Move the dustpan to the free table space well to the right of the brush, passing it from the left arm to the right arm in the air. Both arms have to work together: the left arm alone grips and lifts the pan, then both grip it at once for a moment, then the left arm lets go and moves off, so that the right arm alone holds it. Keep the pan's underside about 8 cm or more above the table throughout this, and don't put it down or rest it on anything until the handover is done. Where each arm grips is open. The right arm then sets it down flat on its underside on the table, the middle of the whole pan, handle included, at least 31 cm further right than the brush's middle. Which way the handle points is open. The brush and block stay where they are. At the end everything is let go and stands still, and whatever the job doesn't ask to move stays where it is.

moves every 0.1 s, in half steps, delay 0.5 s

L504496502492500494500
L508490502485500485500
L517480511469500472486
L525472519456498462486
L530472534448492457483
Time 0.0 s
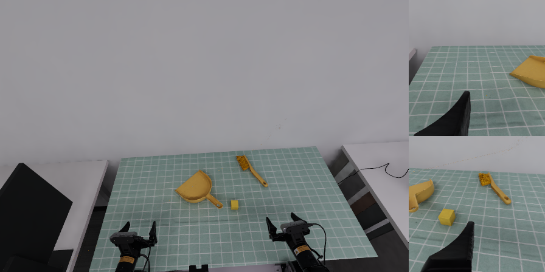C548 R573706326483537591598501518100 L434704321503532595600494499100

L534474542444488459489
L536486550444482465483
L528494539461484478488
L524498547461478484494
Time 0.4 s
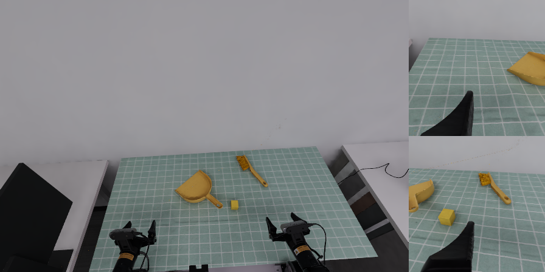C548 R573706326483537591598501518100 L435703321505542591599487500090

L535508564455472486487
L550516579445466485488
L566536589446458493482
L572552592448454501487
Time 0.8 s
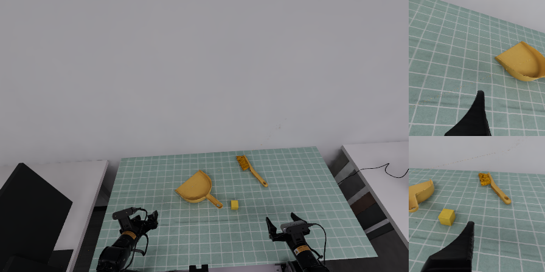C548 R573706326483537591598501518100 L441699328513565575594467512068

L580574586455448510494
L582588580463448516500
L577588564475452519500
L566584549483460521500
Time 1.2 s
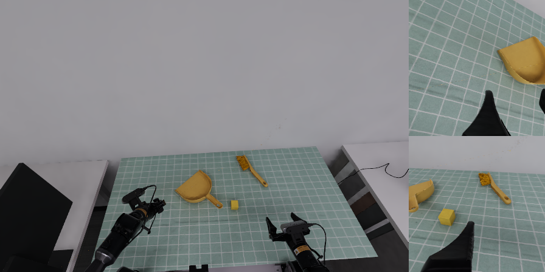C548 R573706326483537591598501518100 L447700338509582556587467535050

L547564530489470517500
L533548518493478516500
L516524509498486510500
L506510504500492506500
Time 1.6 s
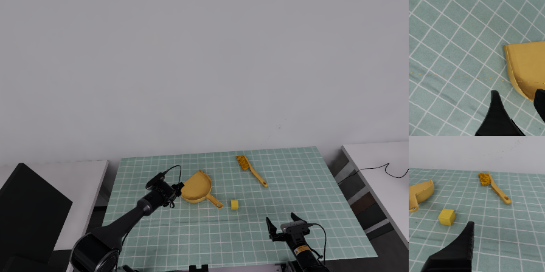C548 R573706326483537591598501518100 L461713353492594533576484563041

hold
hold
hold
hold
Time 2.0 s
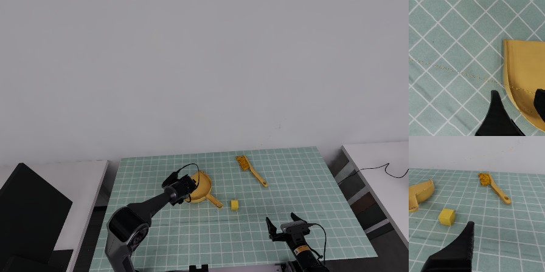C548 R573706326483537591598501518100 L469724358480595525566494575041

hold
hold
hold
hold
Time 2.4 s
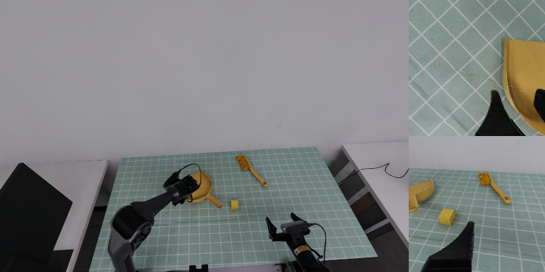C548 R573706326483537591598501518100 L470725359479594525564494577041

hold
L500516506
L499534514
L495556522502498500500
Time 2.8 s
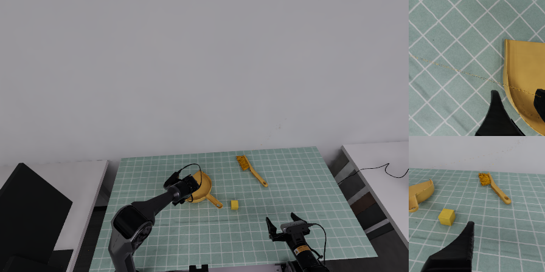C548 R573706326483537591598501518100 L470725359477594525564495577041

L489570525
L487566523
L485558517
L487540511
L490530507
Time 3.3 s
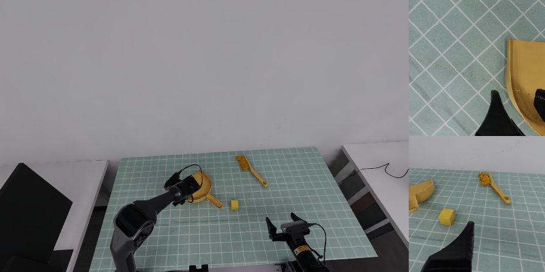C548 R573706326483537591598501518100 L469728359476594523564497577041

L492518504500500498474
L494510502500500498474
L494508498500500498486
L494506498
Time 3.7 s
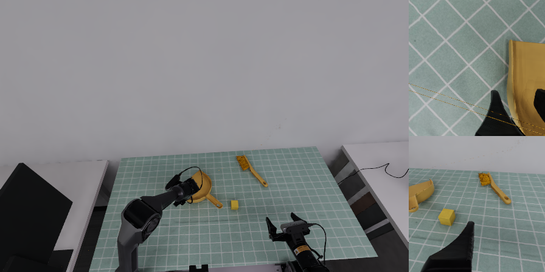C548 R573706326483537591598501518100 L468738363476594525563496577041

L494506498
L494504500
L496502500
L498502500500500500486
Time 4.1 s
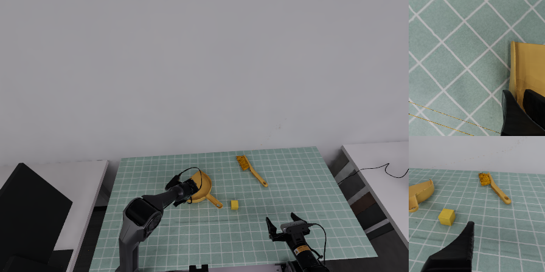C548 R573706326483537591598501518100 L468740364476594525563495577016

L500500500500500500486
hold
hold
hold
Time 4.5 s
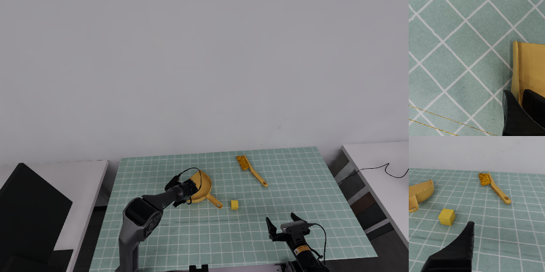C548 R573706326483537591598501518100 L467741364477594525563495577015

hold
hold
hold
hold
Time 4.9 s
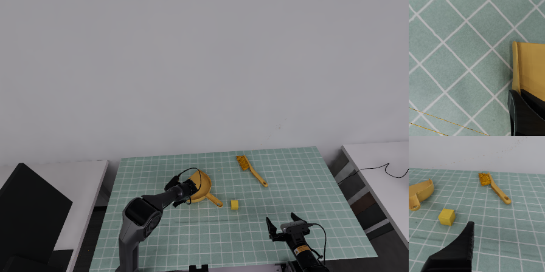C548 R573706326483537591598501518100 L467741364477594525563495577003

R490492498492494502500 L500486500
R478482497484490505500 L500474500
R456460500464482506489 L500446500
R438444505450476508489 L502420502
R415434522442474503484 L506404506500508498499
R433456519460486500489 L506430504500508498499
R423456526460490494495 L506430504500514498499
R404462533465498484491 L506430506500522498499
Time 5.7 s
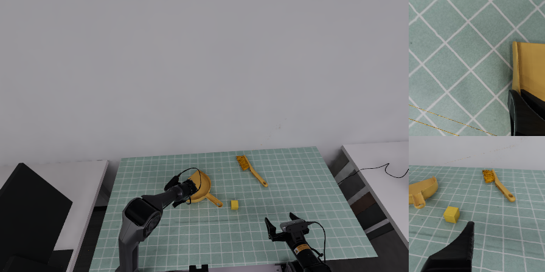C548 R571704326479543588598504521097 L466740363476594524563496578003

R380456544469502480491 L507418510500532498499
R364464539481506481491 L507426514500538498499
R358474531489506479495 L507438514500540498499
R355486513497506482500 L507454514500540498499
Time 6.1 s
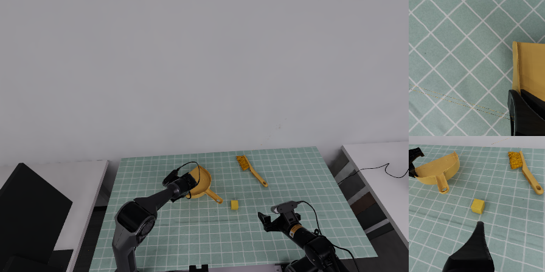C548 R558695328467564569594514532080 L467728364477594525566496575003

R354492501505508484500 L507464516500540498499
R368498488509508488500 L509472516500536496499
R385498482510508493500 L509476516502532496499
R419500484510506496500 L511480517504524496499
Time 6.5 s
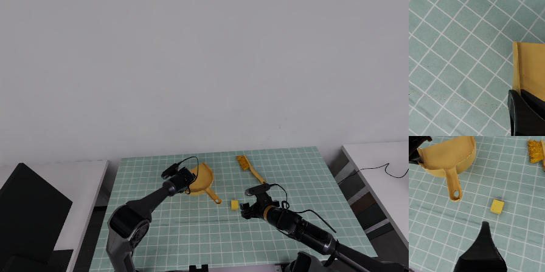C548 R538688334473578556595510531068 L467718366481594528577496564003

R443500487510504498500 L513480517504520494499
R472498495508504498500 L511482515504512494499
R488496499504504498500 L511482511504506494499
R498496504 L510484508506504494499
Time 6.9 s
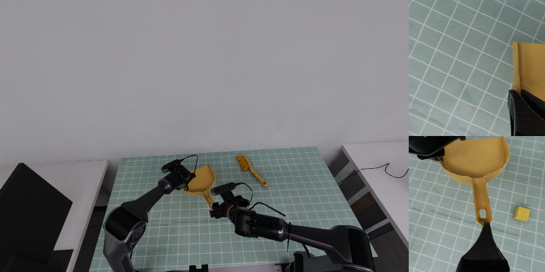C548 R513688333482580557596501529067 L467715367486595528588499547003

R502496504 L510484508506502494499
R502498502 L510484508506502494499
L508488506
L506492504
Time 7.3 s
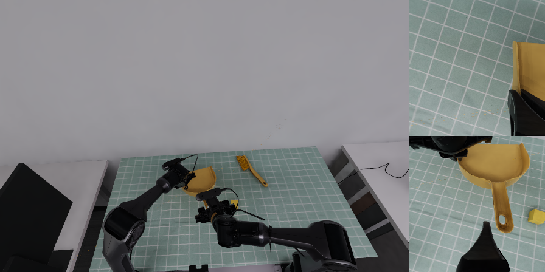C548 R503689331483578560596500528067 L467714368489595529592499538003

L504494502
hold
hold
hold
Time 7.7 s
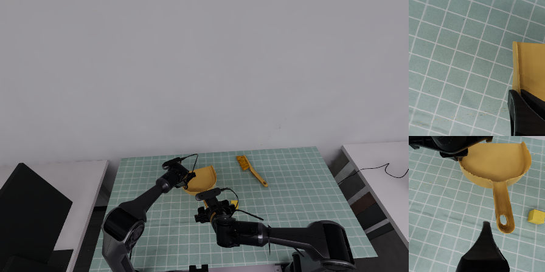C548 R503689331483578560596499528067 L468713369490595530593497537003

hold
hold
R495518514502496502500
R491538528502494502500
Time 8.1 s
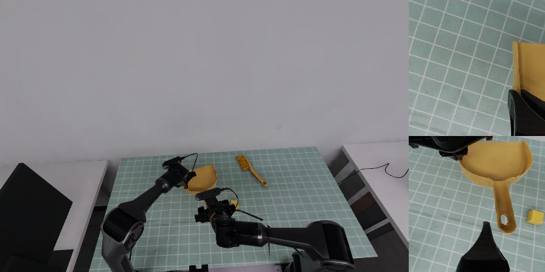C548 R503689331484578561596498527067 L468712369492595531593496537003

R484562543500494502500
R479576557
R481570553
R486558545
R490540532
R493528522
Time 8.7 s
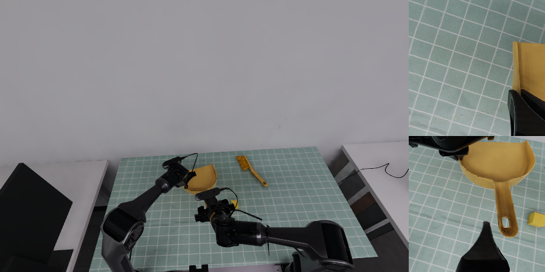C548 R503692333483577561596498529067 L469712369492595531593496537003

R497516512500498502474
R502510506500498502474
R504508504500498502486
R504506504
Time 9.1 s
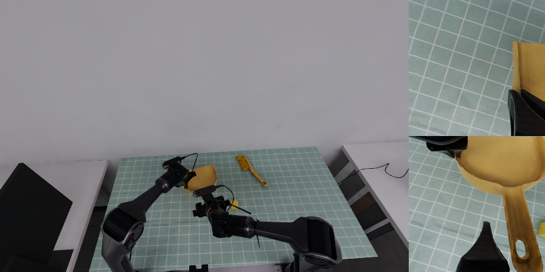C548 R500702341483577561596498529067 L469712369492595531593496537003

R504504504
R504504504
R502502502
R502500500500500500460
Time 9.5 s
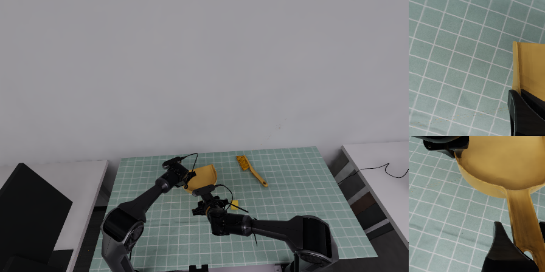C548 R499704343482577561595499530041 L469712369492595531593496537003

R500498500500500500460
R500498500500500500474
R500498500500500500474
R500498500500500500474
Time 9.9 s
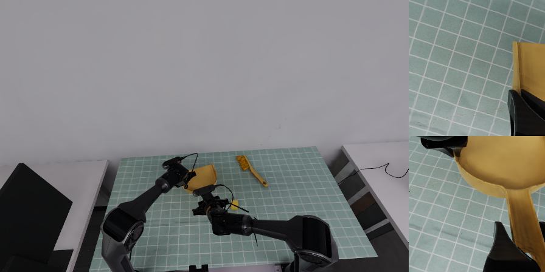C548 R499705343481577561595499531041 L469712369492595531593496537003

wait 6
L500500500500500500534
L500500500500500500534
L500496498498500500523
L500496498
L498478490500498502500
L495462482
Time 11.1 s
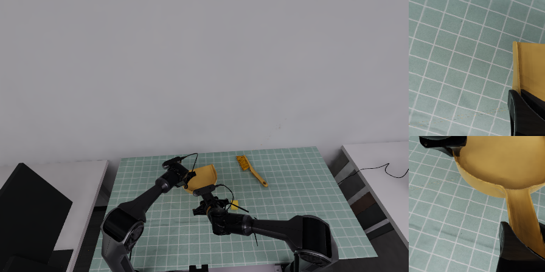C548 R499705343481577561595499531028 L469712369492595531593496537008

L476428469502488502500
L454404464506480500500
L416410462508474500500
L388428464510472500500
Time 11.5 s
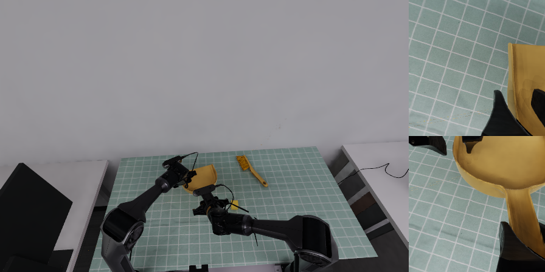C548 R499705343481577561595499531028 L470711370493594532593494537035

L383462472508476502500
L389488477504480504500
L429504484500488504500
L462510494498496504500
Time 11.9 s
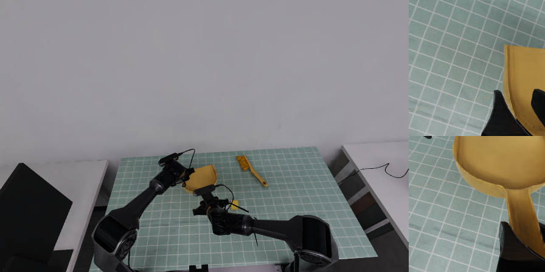C548 R499705343481577561595499530028 L467698366493593536591491541035

L484510499
L490512498
L492512498
L492512498
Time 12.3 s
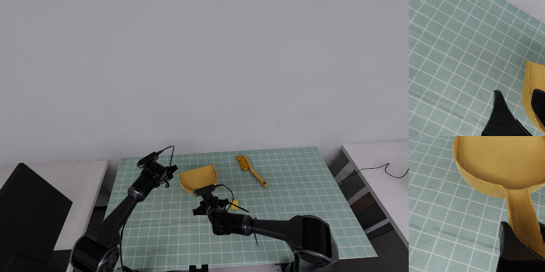C548 R499705343481577561595499530028 L451689362490591540584486552035

L492510498
L494508498
L498506500
hold
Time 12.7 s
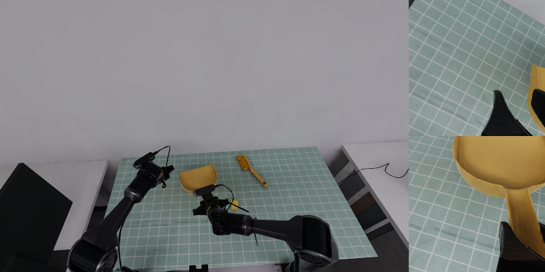C548 R499705343481577561595499530028 L449689361489591540584487553035

hold
hold
R524500505
R549500512
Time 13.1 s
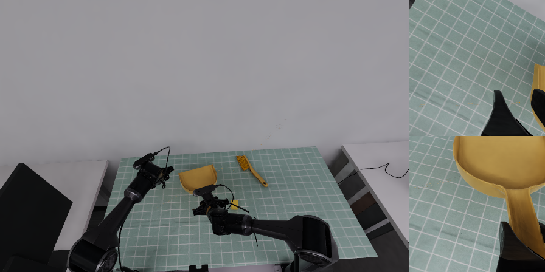C548 R499705343481577561595499530028 L448690361489591539584488553035

R599502523
R633508531500500498490
R653508534
R657508534
R655508532500496498490
R653510532500496496490
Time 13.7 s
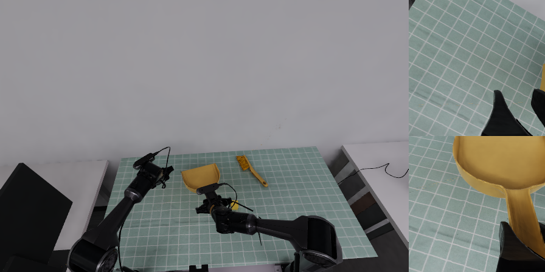C548 R504704345481577561596500529028 L448690361488591539584488553035

R645510529
R595508519
R583506518500494500490
R559504515
